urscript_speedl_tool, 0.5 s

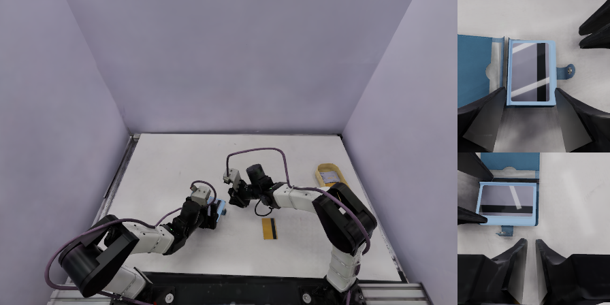R 4 804 456, -76 59 26, 34 1 94, 11. L -90 827 410, 37 51 77, 93 -15 -35, 70. Camera 857, -1 75 66, 100 1 0

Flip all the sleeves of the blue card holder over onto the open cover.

speedl(in_tool([0.001, 0.002, 0.016, 0.00, 0.00, 0.00]), a=5) # right
rq_move(228) # right
speedl(in_tool([0.020, -0.015, -0.011, -0.37, 0.00, -0.64]), a=5) # left
rq_move(88) # left
